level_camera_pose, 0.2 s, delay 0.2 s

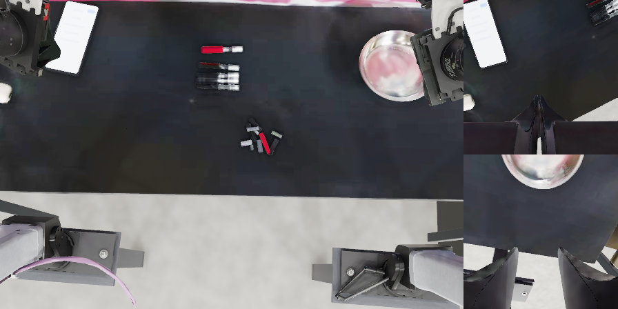R 316 647 264, 5 92 39, 94 -17 29, 43. L -261 617 307, 34 78 53, 88 -6 -47, 0. Camera 855, 0 97 23, 100 0 0
R579662316505592539594483529043 L435654327534578553588494453000

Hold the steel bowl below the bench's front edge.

R574672316511591540579468553042 L452663325560567544564492424000
